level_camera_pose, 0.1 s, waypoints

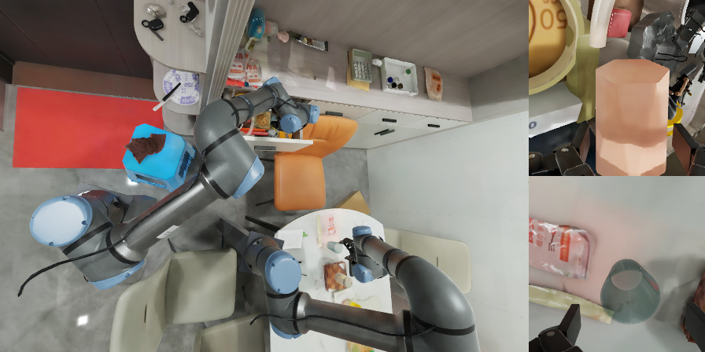R 812 973 -298, -1 100 0, 37 0 -93, 87. L 299 950 452, -63 68 37, -77 -60 -22, 72. Camera 1086, 34 94 9, 94 -34 0
R703743175499600500537500407087 L575738363437568537423440478072

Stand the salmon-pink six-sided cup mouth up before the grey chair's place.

R703743175500600500537500407087 L574738363437568537423441477072
